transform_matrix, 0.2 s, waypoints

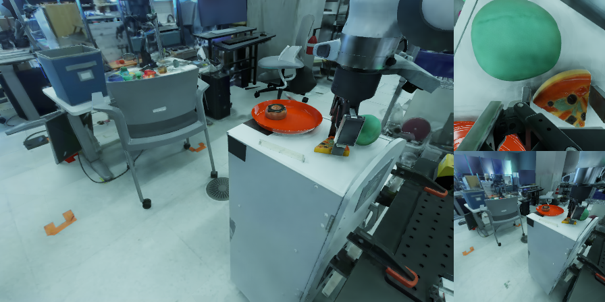R 476 20 410, 0 0 -100, -54 84 0, 67. Camera 330 464 687, 61 -53 -59, -67 -74 -2
matrix: -0.844 -0.536 0.001 0.476 -0.536 0.844 0.003 0.020 -0.002 0.003 -1.000 0.410; gripper: 0.067

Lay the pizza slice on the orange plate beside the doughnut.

matrix: -0.846 -0.534 0.001 0.479 -0.534 0.846 0.003 0.021 -0.003 0.002 -1.000 0.409; gripper: 0.026
